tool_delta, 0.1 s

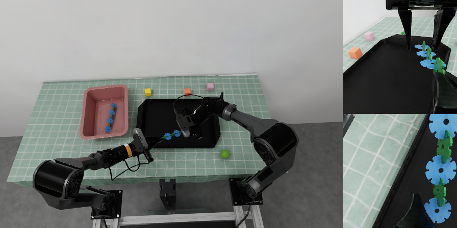R 51 810 376, -41 91 -4, -41 -15 90, 47. L -61 786 319, 84 30 46, 44 13 -89, 1. Camera 932, -1 87 49, 100 1 0

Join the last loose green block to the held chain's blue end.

R483499493500499501501 L500500500500500500499
